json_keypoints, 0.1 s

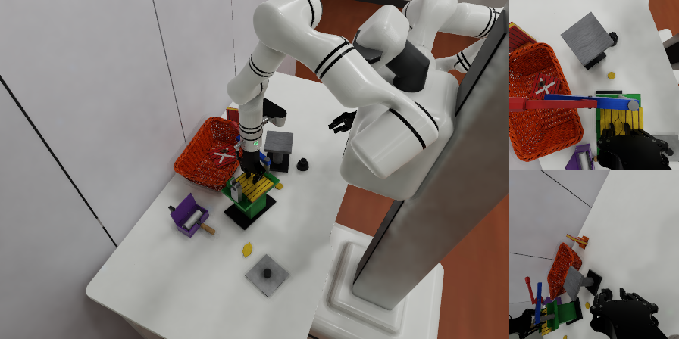R 137 -219 132, 72 25 -64, -48 -49 -73, 34. L 308 106 150, -1 0 -100, -94 35 1, 25. Camera 59 662 912, 25 -59 -77, -92 -39 0
{"right": {"points": [50.3, -248.9, 209.5, 150.1, -205.7, 152.0, 124.5, -232.1, 112.8]}, "left": {"points": [308.6, 105.5, 270.3, 286.6, 113.7, 150.5, 328.8, 97.8, 150.2]}}

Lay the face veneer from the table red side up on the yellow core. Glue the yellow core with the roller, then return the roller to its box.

{"right": {"points": [-14.3, -248.9, 192.6, 91.3, -226.1, 133.8, 59.3, -244.3, 94.2]}, "left": {"points": [309.1, 105.3, 272.3, 289.8, 112.7, 152.4, 327.9, 98.3, 152.3]}}
